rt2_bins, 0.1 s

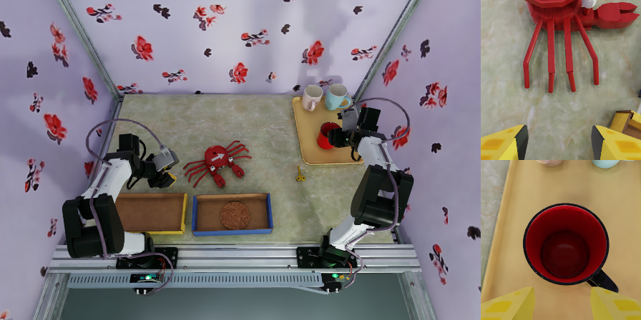R 422 -385 131, 65 8 -76, 12 -99 0, 39. L 279 243 95, 30 -55 -78, -89 -46 -2, 46. Camera -174 2 949, 51 -1 -86, -1 -100 1

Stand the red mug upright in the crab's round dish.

0 135 121 129 128 133 129 149 128 128 128 128 128 128 129
